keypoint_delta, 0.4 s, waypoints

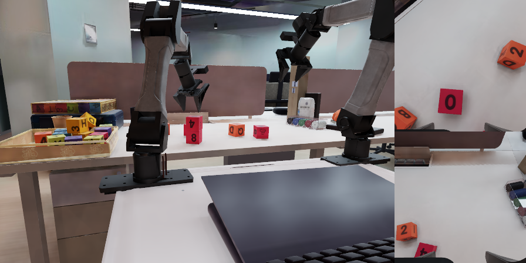R 385 -33 988, -20 66 72, 96 0 27, 74. L -27 90 963, 31 84 45, 83 0 -56, 74. Camera 212, 0 19 98, 100 0 0

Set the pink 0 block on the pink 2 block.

R425580458519497517524498495 L493539538501497501515494505
